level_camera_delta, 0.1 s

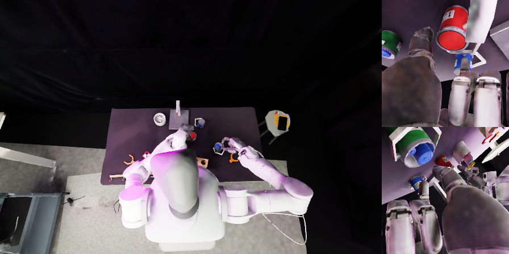R 241 1160 321, -63 77 7, -14 -2 -99, 20, tips -40 -81 193, -37 -112 196, -24 -81 96, -2 -80 90, 17 -88 80. L 21 1187 401, 18 98 -1, 3 0 100, 67, tips -50 60 189, -51 144 195, -24 86 93, -4 87 86, 15 92 76. Camera 1267, 1 93 36, 100 -2 0

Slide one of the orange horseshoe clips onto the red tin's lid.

R500500500500500500502t500499500i500501500l500500500 L496477501500500500503t500500500i500500500r500500500
